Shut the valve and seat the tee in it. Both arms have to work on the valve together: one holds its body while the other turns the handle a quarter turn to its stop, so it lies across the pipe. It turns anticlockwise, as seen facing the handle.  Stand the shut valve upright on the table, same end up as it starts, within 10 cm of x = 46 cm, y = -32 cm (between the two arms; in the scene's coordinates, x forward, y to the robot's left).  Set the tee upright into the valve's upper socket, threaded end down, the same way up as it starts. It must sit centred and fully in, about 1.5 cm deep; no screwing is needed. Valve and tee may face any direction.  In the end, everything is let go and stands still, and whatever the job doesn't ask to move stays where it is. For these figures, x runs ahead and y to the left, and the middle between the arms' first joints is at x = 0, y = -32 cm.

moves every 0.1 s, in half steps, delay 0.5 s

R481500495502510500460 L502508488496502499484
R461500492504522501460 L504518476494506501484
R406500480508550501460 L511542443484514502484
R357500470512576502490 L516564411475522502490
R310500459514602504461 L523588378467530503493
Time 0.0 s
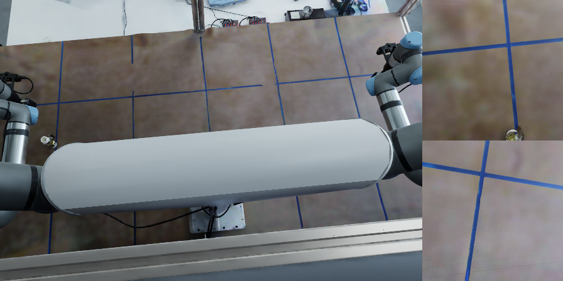C573 R703828422512599495596490526089 L286822377497600498600504502088

R279500452516620504476 L526606354459536502500
R260498445515630506486 L528610346457538502500
R248498443513636506486 L528610346458538500500
R236498439513642508500 L524592372464532498500
R225498435513648508500 L518576398472524500500
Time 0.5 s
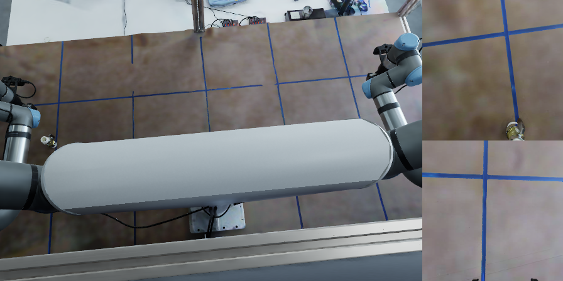C573 R697828421511599495599489513058 L287825373496600494600504498072

R221498435511652510500 L512552433482516499500
R217498434511654510500 L506532460490510500500
R246498441509636509500 L503516478494506499500
R277498448507620509500 L502508490
R328498457505592507500 L501504494
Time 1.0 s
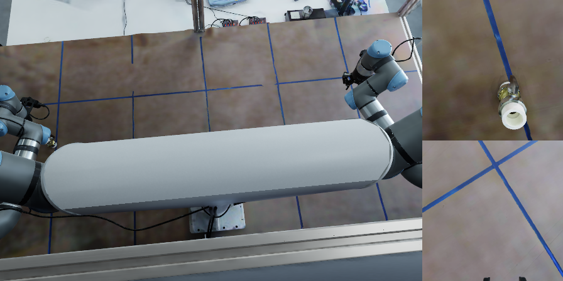C573 R666828414507600497590492456034 L291841351492596474598502479072

R379498469503564507500
R428498481501538504500
R461498490502520502500
R481498495502508502500
R488498498
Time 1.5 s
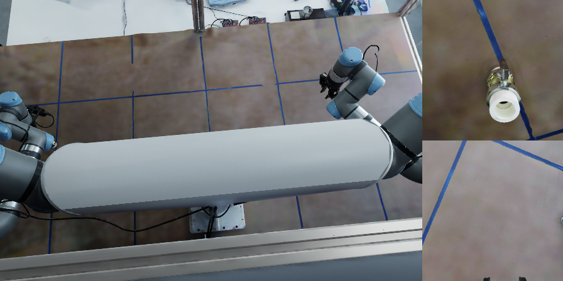C573 R632828407502600499544498410034 L293847343491594467596500472072

R492498499
R496498499
hold
hold
hold
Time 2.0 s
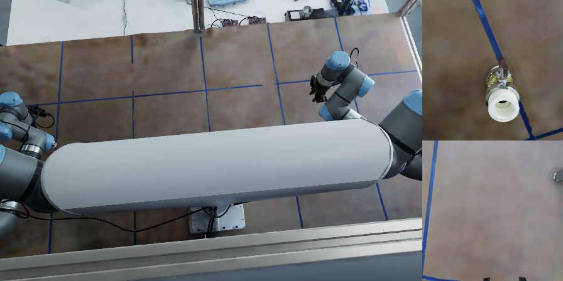C573 R620828404500600500523500403034 L293847343491594467596499472072

hold
L504508513
L508516526504502501500
L515532545506504499500
L523546562508508499500
L520548554506508499500
L518544543504506499500
L512538528
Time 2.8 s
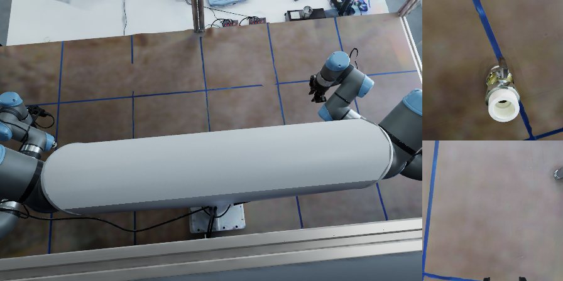C573 R619828404500600500523500403034 L293848343491594467596500472072

L508532515
L505526509
L503522505
L504516503
L502510502
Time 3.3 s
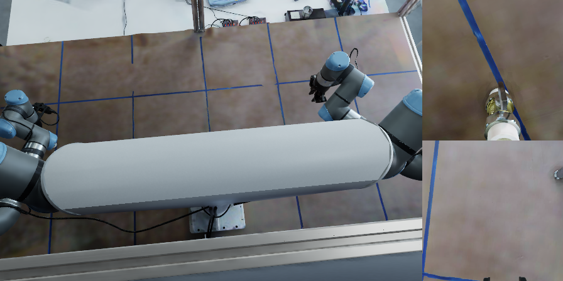C573 R620828404500600500523500403034 L295853350490595470595500470072

L502506502
L502502502
hold
hold
hold
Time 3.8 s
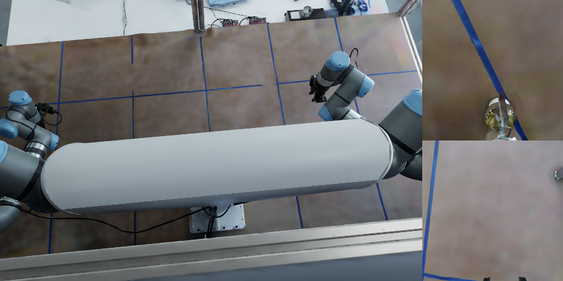C573 R620828404500600500523500403034 L295857351490595470595500469072

L502502500500500500460
L502500500500500500460
L502500500500500500460
hold
L500500500500500500460
L500500500500500500460
L500500500500500500460
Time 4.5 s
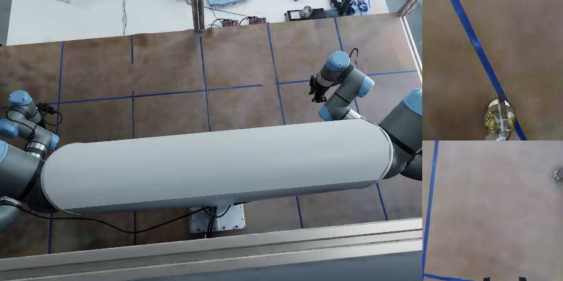C573 R620828404500600500523500403034 L296857351490595470595500469072

L500500500500500500460
L500500500500500500460
hold
hold
hold
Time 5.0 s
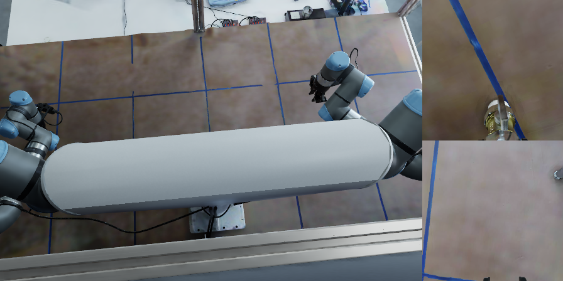C573 R620828404500600500523500403034 L296857351490595470595500469041

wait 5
L500490500
L502482500
L525458506503504496490
L549436512505508493490
L600436523508516487490
L645442532513524482490
L684458542516530478490
L711474547518536474490
L727484551520538473490
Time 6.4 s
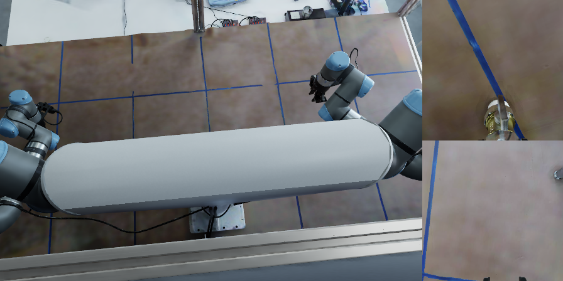C573 R620828404500600500523500403034 L296856352490595471595500469041

L735490550520540473490
L741492551522540473490
L743492553522540473490
L745492554524540475490
L743494553526540476490
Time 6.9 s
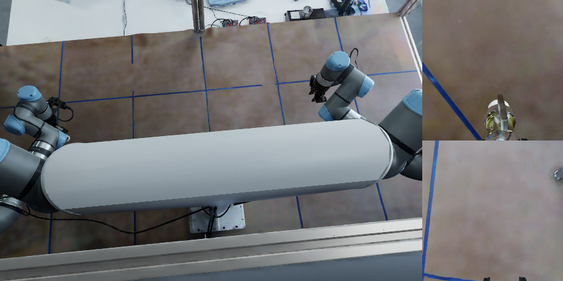C573 R620828404500600500523500403034 L318848357496598478590494456041

L743494553526540478490
L745494554528540478490
R496500499 L744494556527540480490
R490500500 L744494556529540480490
R454502497500500510500 L744494556529540480490
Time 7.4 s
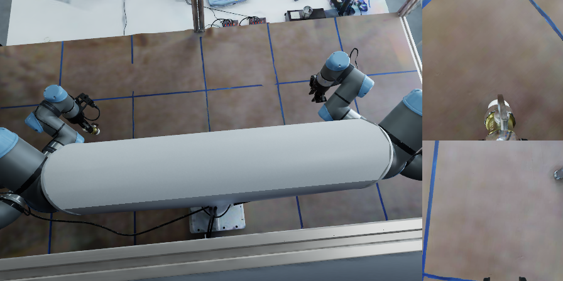C573 R620828404500600500523500403034 L354847366506599489577488438041

R418504493504502517500 L745492554531540483490
R362506489506502529500 L745492554531540483490
R320508487508502540500 L745492554533540485490
R286508483509500548500 L742494555533540485490
R268508481510500552500 L742494555533540485490
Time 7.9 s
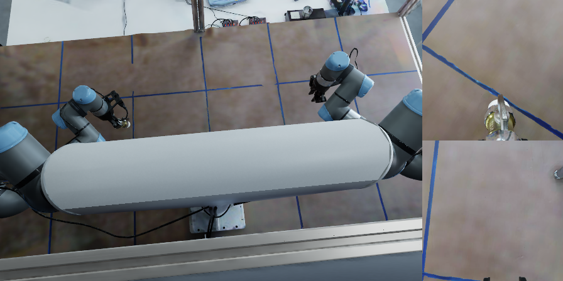C573 R619828404500600500523500403034 L390846374516599501561491421041

R256508479510500554500 L742494555534538487490
R252508478510500554500 L742494555534538487490
R250508478510500556500 L742494555536538489490
R248508478510500556500 L742494555538538490490
R248508478510500556500 L735494552538536492490
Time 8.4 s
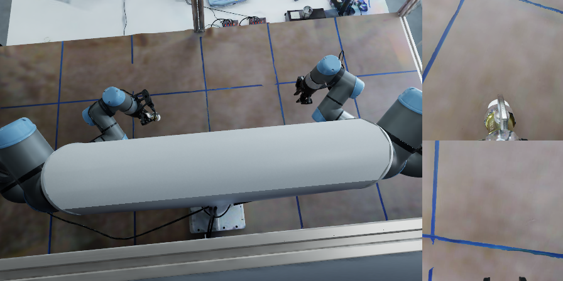C573 R598829403484599504522507403034 L427845383526596512543500410041

R248508478510500556500 L727494551536534491490
R253508476510500554500 L688494541529528494490
R257506477510500554500 L651494533523522495490
R280516482507502546500 L600496521517514496490
R302526488506502539500 L559498513510508498490
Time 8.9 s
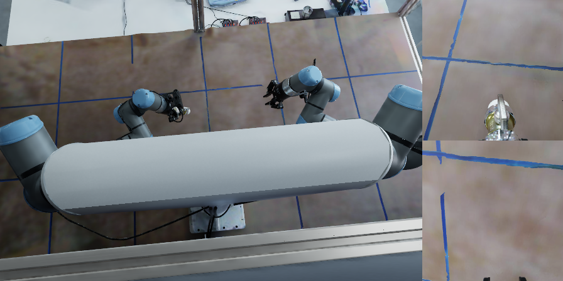C573 R561830400457590509519519404034 L463845391535591523524515404041

R339542497504502527500 L531498507506504499490
R368554504502500516500 L516500504
R402554507501500508500 L508500503
R428550509 L504500503
R450540509
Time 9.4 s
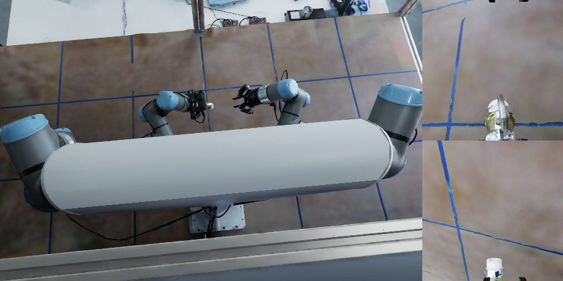C573 R524832397434574513513528405034 L489844397542586531512528405041

R467530507
R479520505
R488512502
R494508501
R498504502
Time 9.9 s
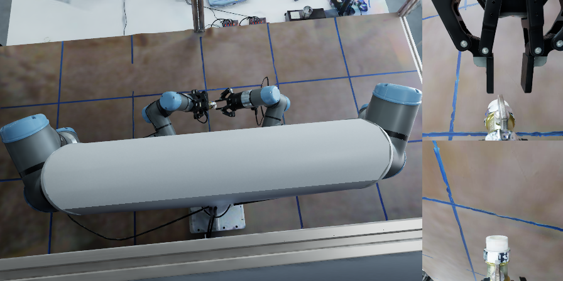C573 R505839397428568514510531405034 L492844398542585532511530405041

hold
hold
hold
R497500504500500500466
R495498505500500500466
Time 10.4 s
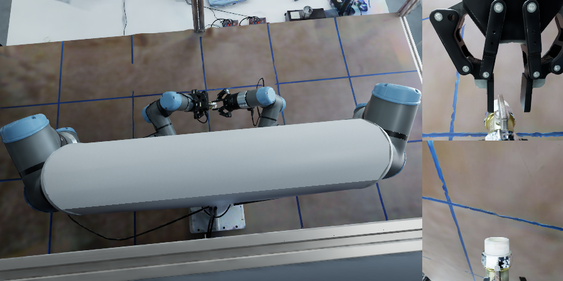C573 R502842398428568514510531405034 L492844398542585532511530405041

R493498509502500500466
R492496511
R495496509504496501482
R495498503506492499494
R498498502525476496494
R498496502544460493494
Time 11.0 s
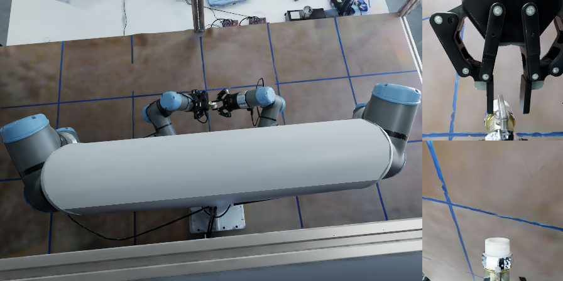C573 R502842398428568514510531405026 L492844398542585532511530405041

R500496500569436486494
R500496500588418483494
R500496500600406479494
R500498500607400478494
R500498500611396477494
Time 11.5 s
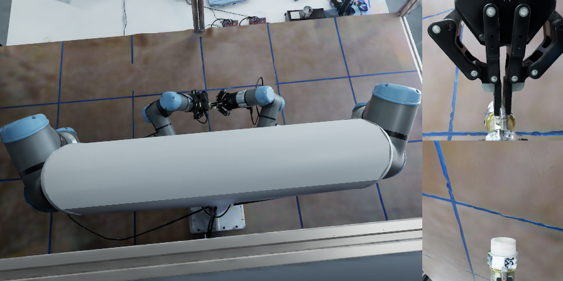C573 R501842399428568515514534407007 L492844398542585532511530405041

R500498498613394477494
R500500498607400478494
R500500498598406479494
R500500498582422482494
R500502498567436486494
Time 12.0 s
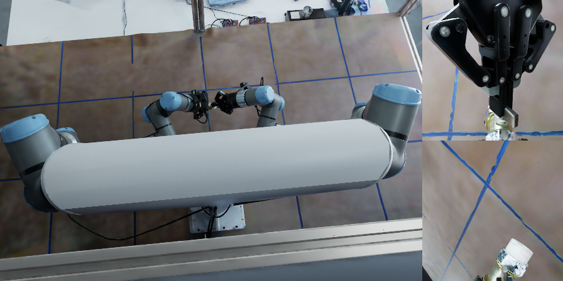C573 R501842399428567515550566444007 L492844397542585531511530405041

R502502498548452489494
R502502498536466491494
R502502498523478495494
R502502498513486496494
R502502498507492497494
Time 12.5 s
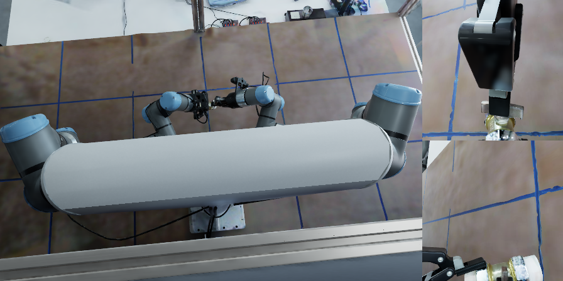C573 R501841399428567515569571513007 L492844397542585531510530405041

R502502498
R502502498
R502502498
R502502498
R502502498
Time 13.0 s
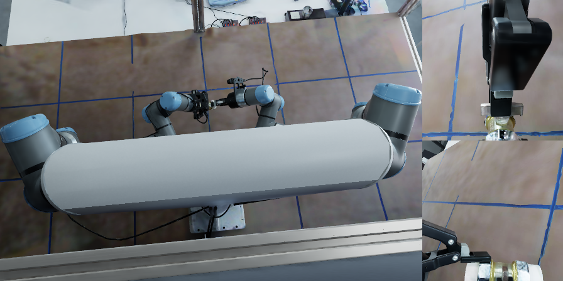C573 R500841399428567515567564537007 L492844397542585531510530405041

R504502499500500500540
R504502499500500500540
R517490495500500500540
R529478492500500500540
R559460487500498498531 L502500502497500506490
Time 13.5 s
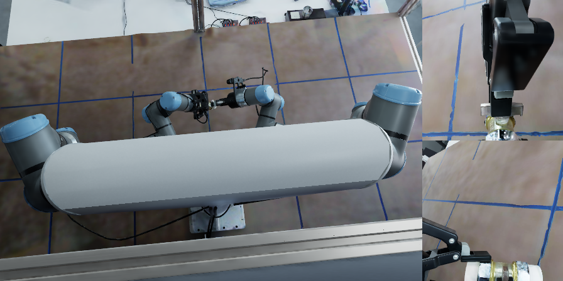C573 R500841399428567515567563539008 L492844397542585531511530405041

R585446485501498494516 L504502503495500509490
R626456483502492484505 L506514503485498530490
R657472480504488474505 L510522503476498549490
R690492475506482462500 L512532504467496570490
R715508472507478455500 L512540504458494587490
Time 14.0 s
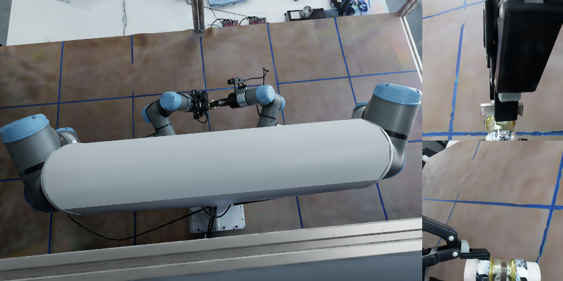C573 R502841399428567515567563539042 L492844398542585532511530405041

R731518469508474449500 L512542504455494594490
R742524468506470446500 L512540502452494600490
R748526467504468446500 L510532498458494587490
R750526468502468446500 L511526496464496575490
R750526466500466445500 L507522493474498551490
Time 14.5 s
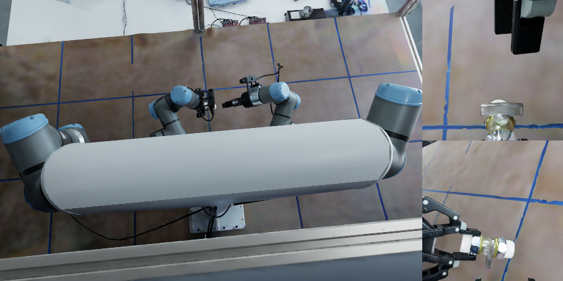C573 R521836396434574512571556543052 L493847398526594524507523403041

R750526466498466447500 L505522495483498532490
R750526466496466447500 L503522494491500519490
R750526466494464446500 L503520494495500509490
R750526466492464448500 L503516496
R750526466490464448500 L503510496
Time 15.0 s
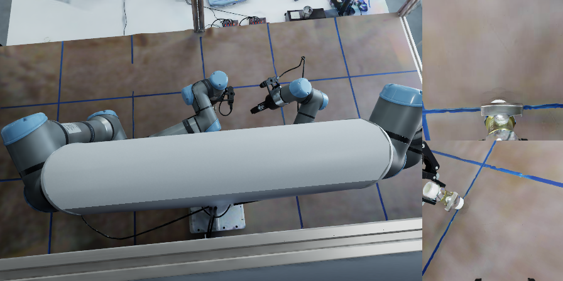C573 R557840391455589507576534556052 L495854400480598503504504400041

R750526464488464450500 L503506496
R752526464488464450500 L505504497
R752526464485464451500 L505502497
R752524466483462451500 L505502497
R752524466481462451500
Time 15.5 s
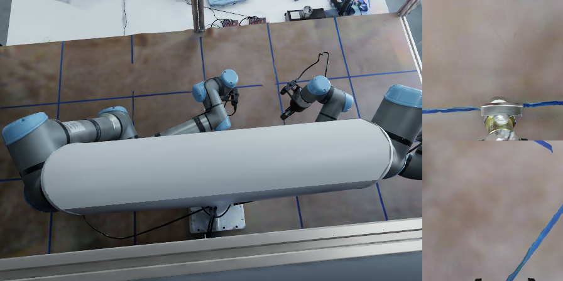C573 R594845387481598499571514569052 L495856399469595498504499400041

R750524466479464450500
R744524465477466452500
R738524466477468454500
R697522471479474462500
R657520478482480471500
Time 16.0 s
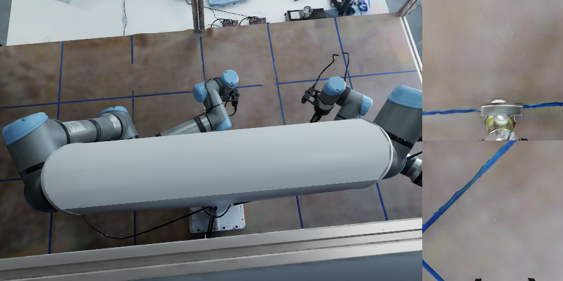C573 R631849382509599492559502581052 L495857399469595497504499400041

R606514484489486482500
R564508490492492489500
R535504493495496493500
R519500497
R510500498
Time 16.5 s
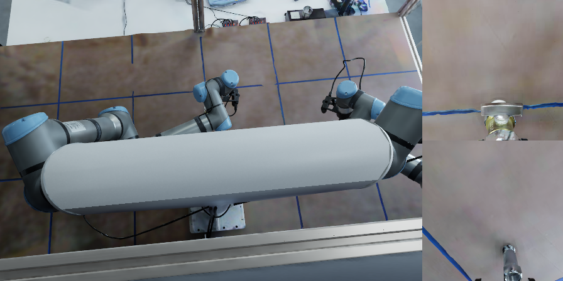C573 R666853377534593485543499590052 L495857399469595498504499400041

R506498499
R504498499
hold
hold
hold
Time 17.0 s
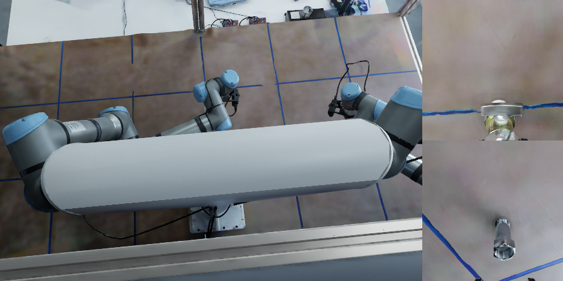C573 R676855376540590483539500592052 L495857399469595498504499400041

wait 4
R487512504 L498500500500500500534
R476524509 L498500500500500500534
R461544516500502500500 L498496500500500500534
R448562520500504500500 L498492500500500500534
R455558517 L494466499500500500532
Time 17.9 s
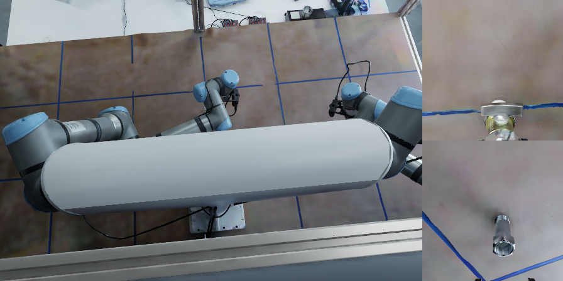C573 R677855376541590482539500592052 L495857399469595498504499400041

R466550513 L490442498500500500516
R479534507 L456420497501500496500
R487520504 L420406496501500492500
R494512501 L362414489502498488500
R496506501 L316426484503498482500
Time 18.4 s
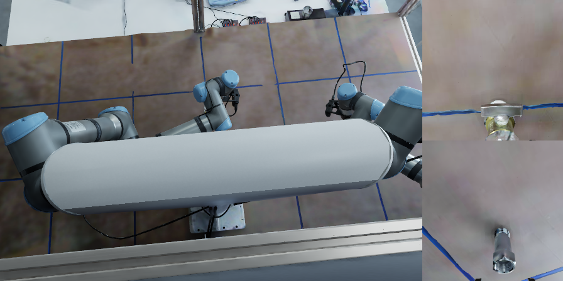C573 R673859377541590482540500592052 L496857399469595497504499400065

R498504500 L280438480503498480500
L259446477501500478500
L249450476502500476500
L245450475502500474500
L243452473502500474500
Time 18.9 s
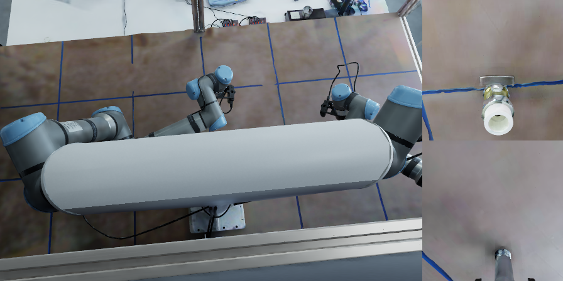C573 R670863378540590482541500591052 L491847398471596498503499400075

L243452473502500474500
L249452474504500476500
L257454473504500476500
L299460477503500480500
L339468481502498484500
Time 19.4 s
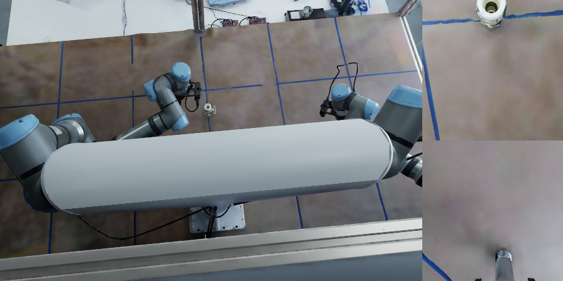C573 R670864378540590482541500591052 L457839395482598498503499400075

L393478488502498490500
L432486492501498494500
L462490496
L480494499
L488496500
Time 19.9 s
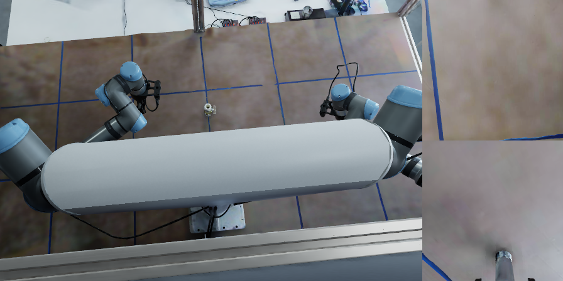C573 R670864378540590482541500591052 L420832392495600499503500400075

L492496501
L496498501
hold
hold
hold
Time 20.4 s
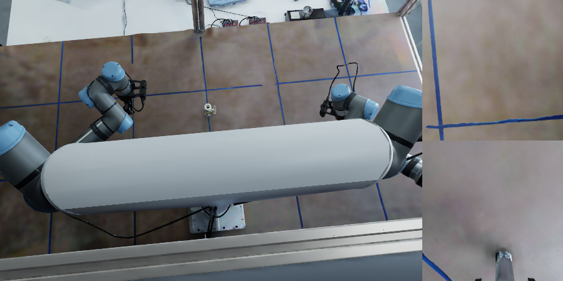C573 R670864378540590482541500591052 L407830390500600500504500400075

hold
R500500500500500500460
R500500500500500500460
R500500500500500500460
hold
R500500500500500500464
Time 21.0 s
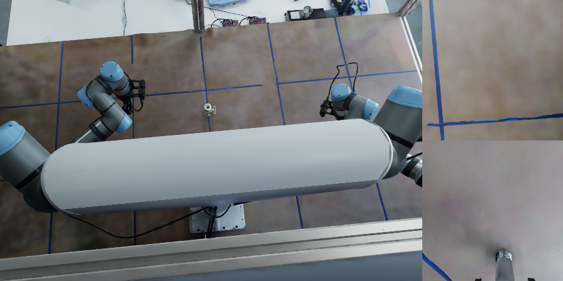C573 R670864378540590482541500591052 L407830390500600500504500400075

R500500500500500500476
R498486502500500500476
R494472501500500500476
R461446504
R428424509
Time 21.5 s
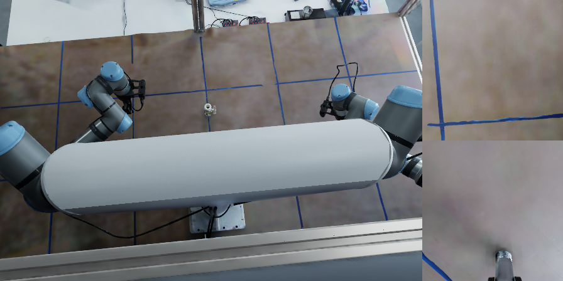C573 R670864378540590482541500591024 L407829390500600500504500400075

R372424515
R323430521
R288442524
R264454524
R253460527
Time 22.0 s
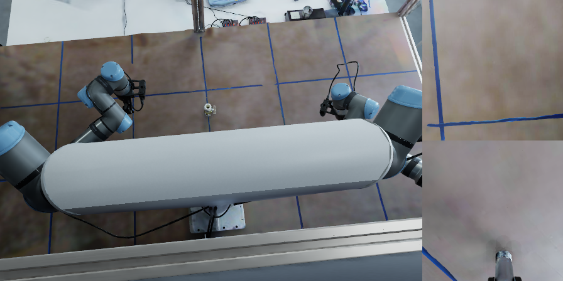C573 R668861379540590482541500591024 L407830390500600500504500400075

R247464526
R245466526498500498490
R243466525
R245468526
R245468526
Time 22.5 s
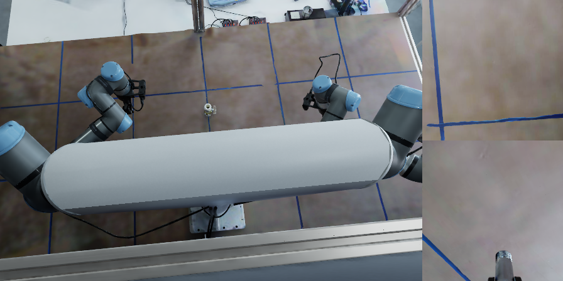C573 R643851382540590482541500591024 L407830390500600500504500400075

R245468526
R243468525
R243468525
R243468525498500498490
R243466525
